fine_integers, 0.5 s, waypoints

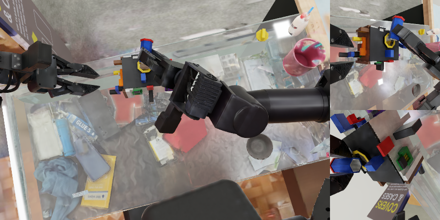R 490 -8 137, 73 34 -59, 16 75 64, 27. L 449 148 136, -11 -73 -68, -99 16 0, 26. Camera 167 23 961, 20 -5 -98, -24 -97 0
49046,-811,13690,5430,22360,7320,2685,44923,14759,13576,15751,-18445,6907,2572

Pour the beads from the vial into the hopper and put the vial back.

50187,-1270,14292,7836,25223,8256,0,44950,14764,13490,15750,-18464,6907,2548
